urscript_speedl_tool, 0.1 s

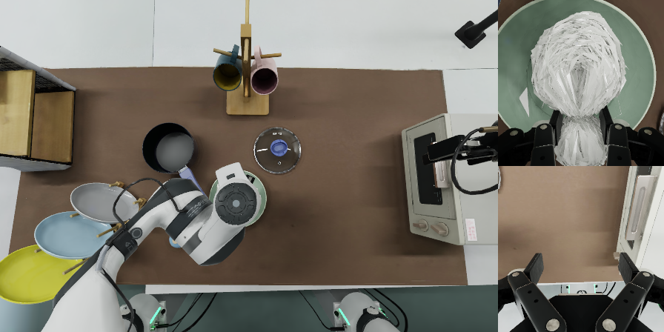R 409 427 63, 2 99 -13, 100 -2 -1, 88. L -23 684 -19, 0 100 0, 41 0 91, 41. Camera 749, 0 99 12, 100 0 0

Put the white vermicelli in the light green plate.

speedl(in_tool([0.000, 0.000, 0.000, 0.00, 0.00, 0.00]), a=5) # right
rq_move(0) # right
speedl(in_tool([-0.001, -0.008, 0.036, 0.00, 0.00, 0.00]), a=5) # left
rq_move(137) # left
